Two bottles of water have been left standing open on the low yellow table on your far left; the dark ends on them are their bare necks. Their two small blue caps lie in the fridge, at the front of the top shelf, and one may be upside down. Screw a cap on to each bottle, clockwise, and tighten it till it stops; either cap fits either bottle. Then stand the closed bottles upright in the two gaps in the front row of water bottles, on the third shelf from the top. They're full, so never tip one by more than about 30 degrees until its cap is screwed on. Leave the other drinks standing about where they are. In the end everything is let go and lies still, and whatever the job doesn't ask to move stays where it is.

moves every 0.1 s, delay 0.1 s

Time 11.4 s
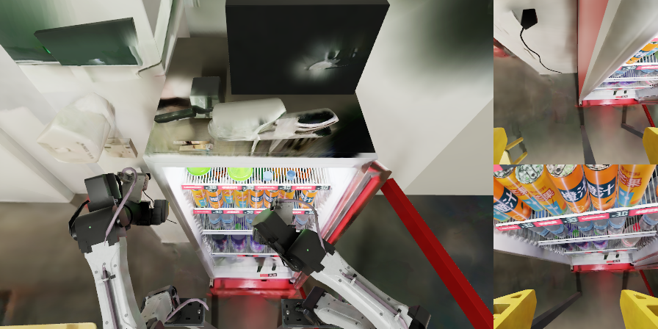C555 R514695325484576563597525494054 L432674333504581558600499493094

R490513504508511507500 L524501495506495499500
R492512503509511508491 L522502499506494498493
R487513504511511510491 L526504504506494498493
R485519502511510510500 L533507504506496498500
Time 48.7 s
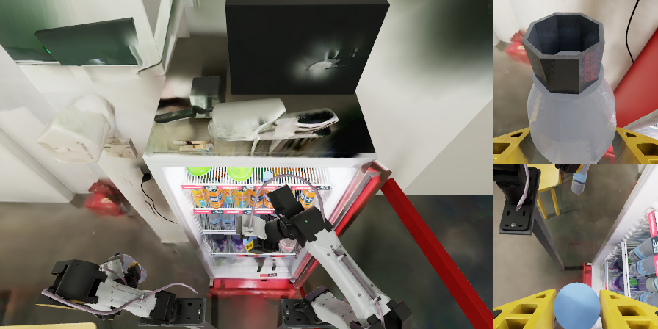C555 R499693314430571500499499600029 L389760317487557581598495519052

R499514496498500497490 L539471527512522502490
R500514496498500496490 L537472525512521501490
R500514496497501496490 L539472524512521500490
R500514497497501497490 L541472523512522500490
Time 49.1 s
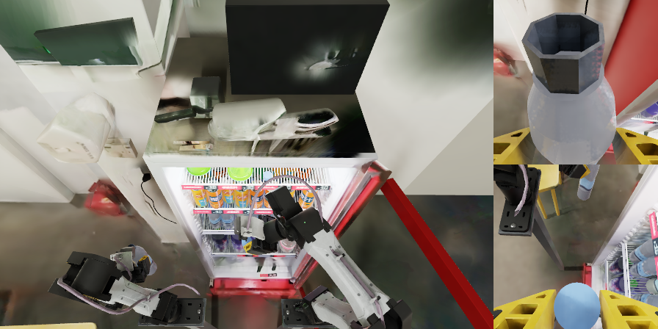C555 R498693314430571500499499600029 L398757322501557582600495503052

R500514497497500497490 L539473521512521499490
R500514496497500497490 L541472519513521498490
R499514496498500497490 L542472518513521498490
R500513496498500497490 L540472516513520498490
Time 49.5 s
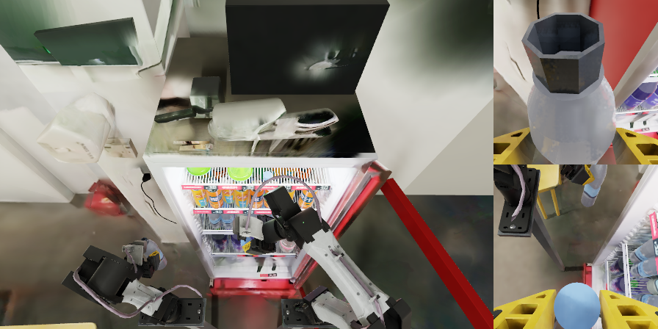C555 R497694314430571500499499600029 L410753326516556581598495483052

R500514496497500496490 L542472514513520496490
R500513497497500496490 L545472513512521496490
R500513497498500497490 L542473512512520495490
R500512498498501497490 L543472509512520494490
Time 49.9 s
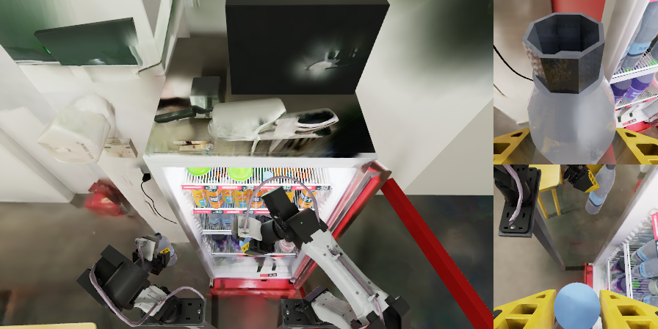C555 R496694314430571499499500600029 L423748329533555576593496463052

R499513497498500497490 L545472508511521493490
R500513496498500497490 L540473507512519493490
R500514496498500497490 L542472505512519493490
R500515496498500497490 L545471503511520492490
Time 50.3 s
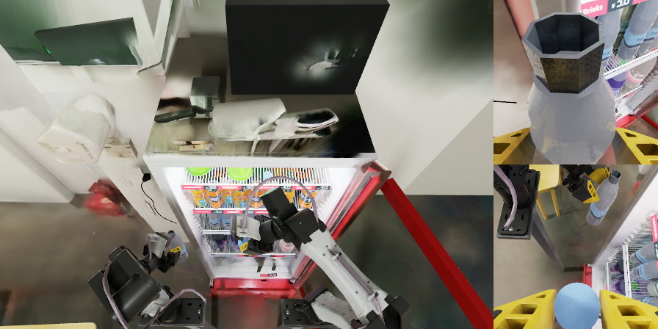C555 R495694314430571500499499600029 L435745330547554570584498446052

R500514496497500497490 L541473502509519491490
R500514496497500496490 L541473500508519490490
R500514497498500496490 L543471499508520490490
R500513497498500497490 L537470502510518491490
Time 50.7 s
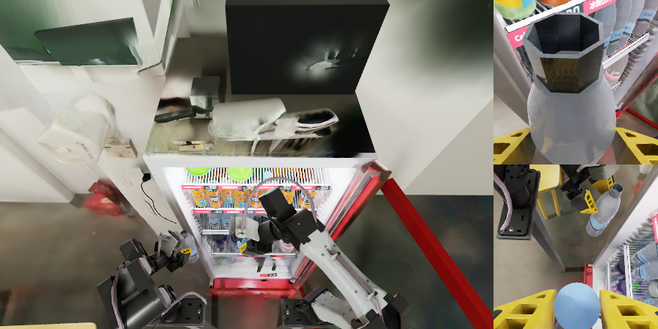C555 R494695314430571499498500600029 L446742328559554561573497432052

R500513497498501497490 L537469500509518490490
R500514496498501497490 L541468496506520489490
R500514496498500496490 L536469497506517489490
R501514496498500496490 L535466498507518489490
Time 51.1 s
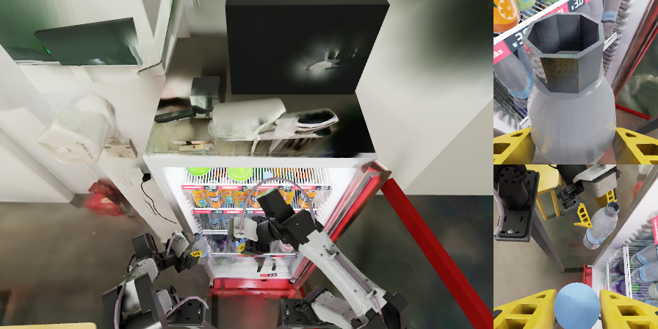C555 R493695314430571500499499600029 L456740325570553549559497419051

R500513497498500497490 L537463498507519489490
R500513497498501497490 L534464498506518488490
R500514497497500497490 L534462497506518488490
R500515496497500496490 L537459495505520488490
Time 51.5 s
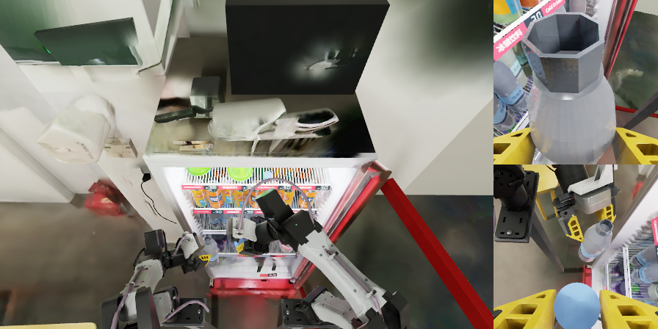C555 R492696314430571500499499600029 L467736321578551535542498409051

R500514497498500496490 L534461495505518489490
R500514497498500497490 L534460494505518488490
R500514497498501497490 L534460492504518489490
R501515496498500497490 L533460491503517489490
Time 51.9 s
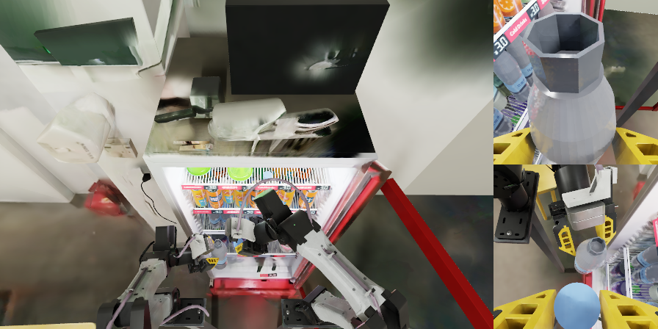C555 R491696314430571500499499600029 L476731316584550521524499403051

R501514496497500496490 L529462493502515489490
R501514497498500496490 L525464495502513489490
R501513497498500497490 L522466496501511490490
R502512497498500497490 L519467496501510490490
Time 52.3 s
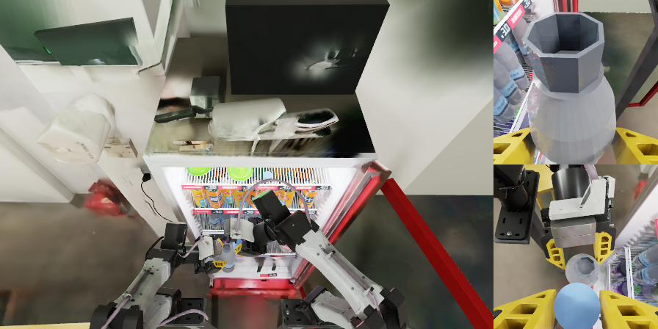C555 R491697314430571499499500600029 L482728313586549511514499401051

R502512496498500497490 L517468498502509490490
R502512496498500497490 L516469499502508490490
R502512496498500497490 L515469500502508490490
R502510498499500497490 L515468500502508490490
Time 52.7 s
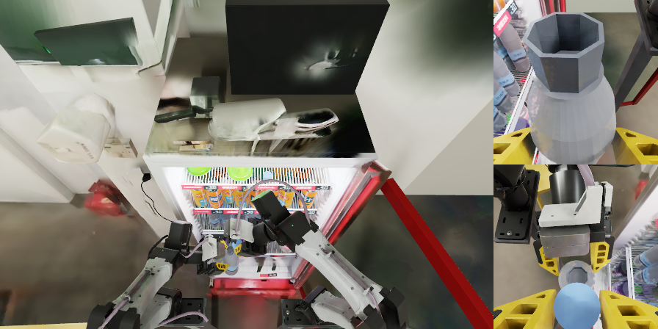C555 R491699313431572498499501600029 L484727311587549507509498400051

R501506499 L515468500503508490490
R500504500 L514470500502507490490
R500502500 L512471501501506490490
R499501500 L510472503502505490490
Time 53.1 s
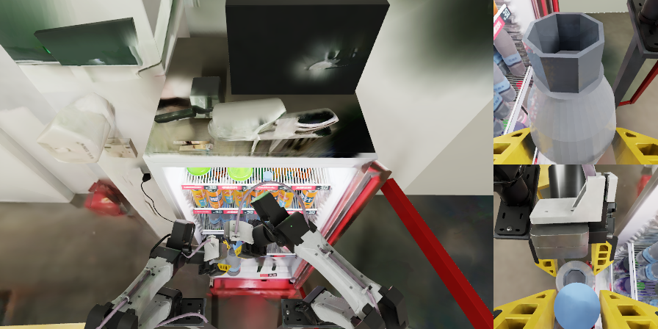C555 R491700313432573498499501600029 L485726310587549505506498400051

L510472503502505490490
L510472503502505490490
L510472503502505490490
L509475502502505491490
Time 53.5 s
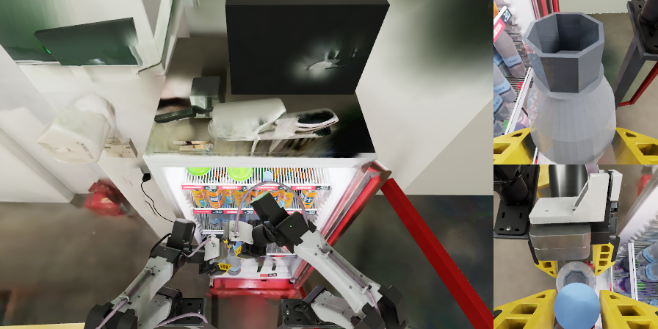C555 R491700313432574498499501600029 L486723312588547506506500400051

L507482498500505492490
L505489495499504494490
L503494495498503496490
L503494496498503496490
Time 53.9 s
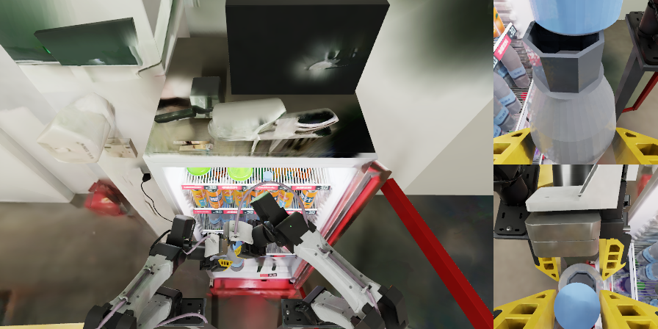C555 R491700313432573498499501600029 L487721313589545505505501400051

L503494496499503496490
L502494497500502496490
L502494498500502497490
L502494498500502497490
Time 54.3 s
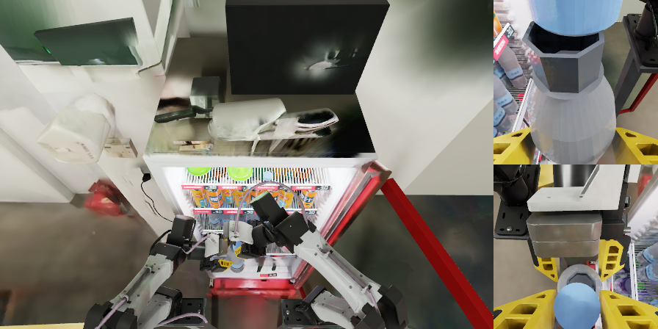C555 R491700313432573498498501600029 L487721312590544503504499400051

L502495498501502497490
L502495499501502497490
L501495499
R501501502 L501496500
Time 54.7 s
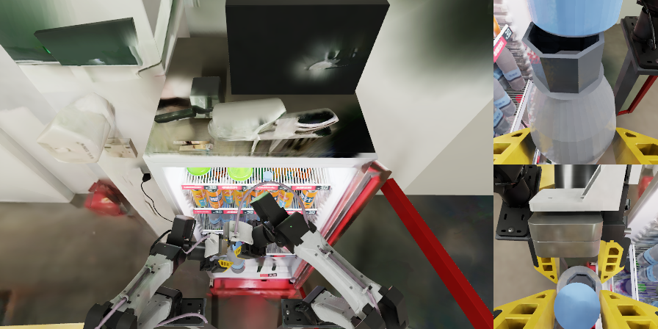C555 R491699312431573498498501600029 L487720311590543502503498400051

R501502502 L501497500
R501502502 L501497500
R501503502 L501497500
R501502502 L501497500
R501503502 L501497500
R501503503 L501497500
R501503503 L500497500
R501503503 L500497500
R502503503 L501498500
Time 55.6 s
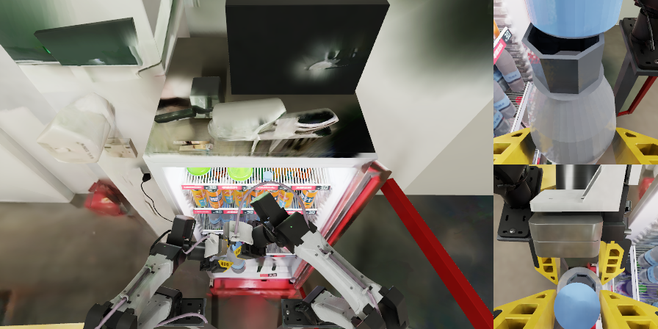C555 R491699312431572497498502600029 L487720311591542502503499400051

R502503503 L501498500
R502503503 L501498500
R501500502 L500498500
R501497502 L500498500
R501494502 L501498500
R500492501 L501498499
R500493501
R500494501
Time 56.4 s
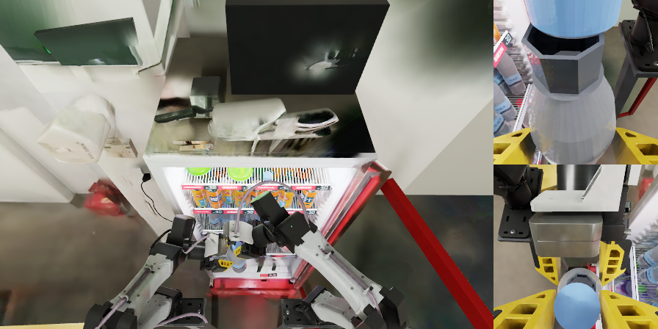C555 R491698312431573497498502600029 L488719311591541502502500400051

R500495501
R500496502 L499502500
R500496502 L499502500
R500496502 L499502500
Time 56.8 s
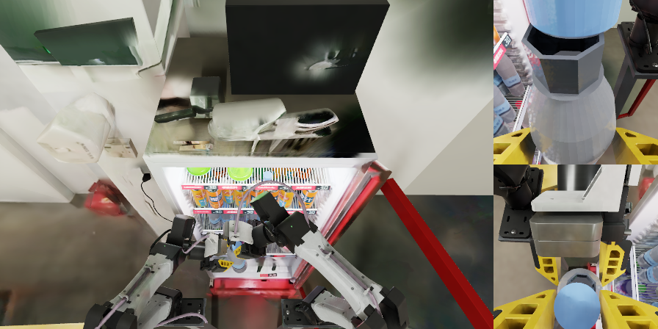C555 R491698312432573497498502600029 L488719311592540501501500400051

R500496502 L499503500
R500497502 L499503500
R500497501 L499504500
R501498501 L499504500
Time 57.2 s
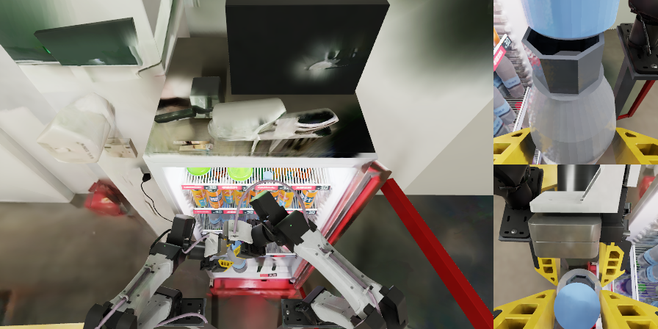C555 R491697312432573497498502600029 L488718311592540501501500400051

R501498501 L499504500
R501498501 L499504501
R501498501 L499504501
R500498501 L499504501
L499504500
L499504500
L498504500
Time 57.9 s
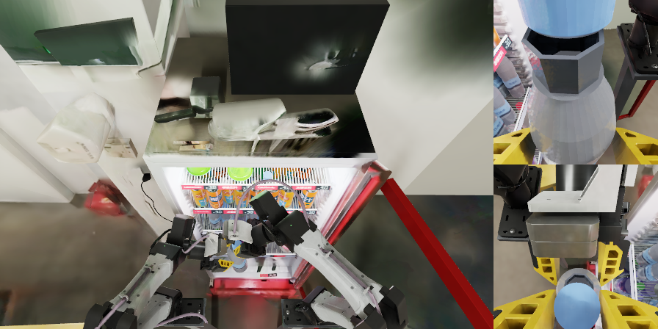C555 R491697313432574498498501600029 L488718311592540501501500400051

L499504500
L499503500
R499497499 L499503500
R498496498 L499503500
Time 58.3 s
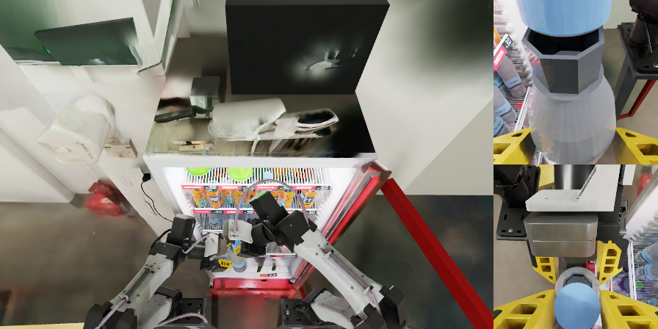C555 R491697313433574499499501600029 L488719312592540501501500400051

R496495498499500500490 L499503500
R493495499499500499490 L499503500
R491497498 L499503500
R491499498499499498490 L499502499
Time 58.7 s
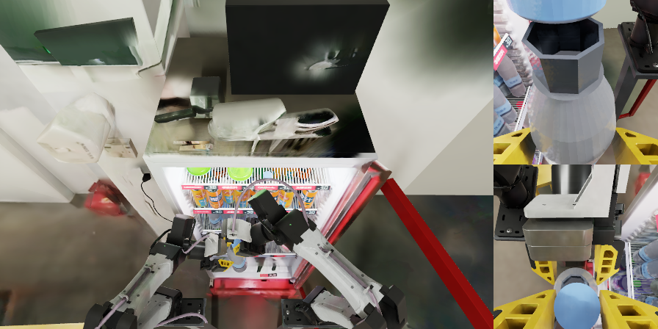C555 R490696313434575500499500600029 L488719312591541502502500400051

R493500497 L499502499
R493499498 L500502499
R495499497 L500502499
R496499497 L500502499
